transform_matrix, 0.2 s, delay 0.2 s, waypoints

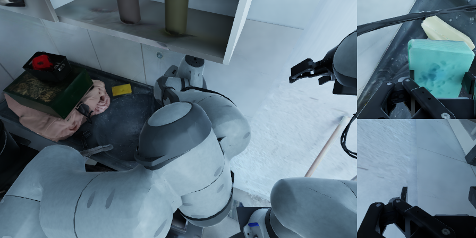R 345 -364 541, 47 2 -88, 2 100 3, 88. L 569 28 234, 37 17 -91, -89 -21 -40, 66. Camera -93 30 888, 63 -2 -78, 0 -100 2
right matrix: -0.883 0.025 0.468 0.345 0.037 0.999 0.017 -0.364 -0.468 0.033 -0.883 0.541; gripper: 0.088
left matrix: 0.261 -0.894 0.365 0.569 -0.962 -0.210 0.173 0.028 -0.078 -0.396 -0.915 0.234; gripper: 0.066

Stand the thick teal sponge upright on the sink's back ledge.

left matrix: 0.513 -0.694 0.505 0.578 -0.820 -0.570 0.048 0.040 0.254 -0.439 -0.862 0.239; gripper: 0.026
